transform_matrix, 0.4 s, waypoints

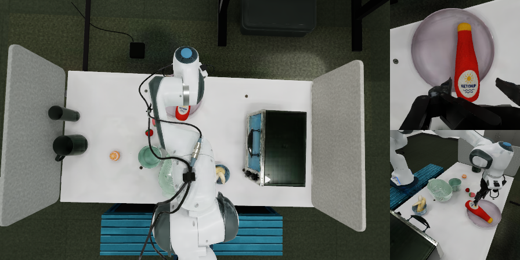R 703 61 143, -12 1 -99, -23 -97 2, 83. Camera 506 33 1065, 4 -3 -100, 2 -100 3
matrix: 0.967 -0.226 -0.119 0.703 -0.226 -0.974 0.011 0.061 -0.118 0.017 -0.993 0.143; gripper: 0.083

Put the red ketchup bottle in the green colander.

matrix: 0.975 -0.198 -0.105 0.721 -0.197 -0.980 0.018 0.063 -0.107 0.003 -0.994 0.119
